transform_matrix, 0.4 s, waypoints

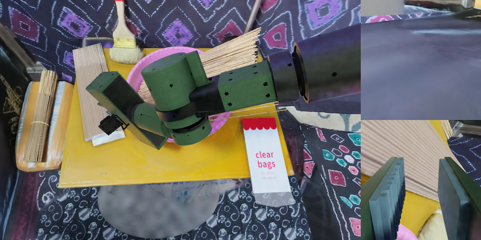R 505 43 334, 48 58 -67, 40 53 75, 21. L 453 382 598, 78 4 -62, -62 -2 -78, 86. Camera 267 -98 782, 41 -3 -91, -5 -100 2
right matrix: -0.783 0.402 0.476 0.505 0.622 0.531 0.575 0.043 -0.022 0.746 -0.666 0.334; gripper: 0.021
left matrix: 0.039 -0.622 0.782 0.453 -0.999 -0.017 0.036 0.382 -0.009 -0.783 -0.622 0.598; gripper: 0.086

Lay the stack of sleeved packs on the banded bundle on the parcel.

right matrix: -0.629 0.527 0.571 0.572 0.777 0.437 0.453 0.103 -0.011 0.729 -0.685 0.305; gripper: 0.020
